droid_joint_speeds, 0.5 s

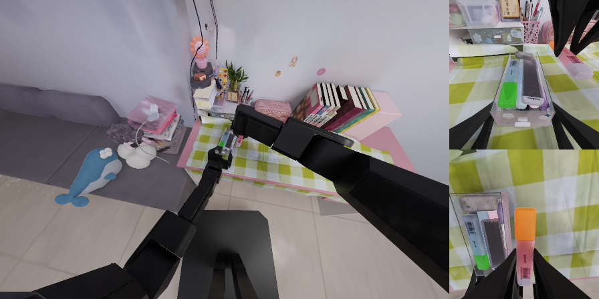R joints -49 8 69 -69 -63 -74 70, 595 -56 84, 7 -1 -100, -33 -94 -1, 22. L joints -1 -1 -25 76 2 7 1, 543 31 35, 92 -30 -25, -31 -95 0, 71. Torso joints 39. Base. Camera 216 25 598, 51 0 -86, 1 -100 0

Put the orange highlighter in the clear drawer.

[-0.02, -0.25, 0.01, 0.23, 0.01, -0.02, -0.08, 1.00, 0.00, 0.00, 0.00, 0.00, 0.00, 0.00, 0.00, 0.40, 0.000, 0.000, 0.000, 0.000]
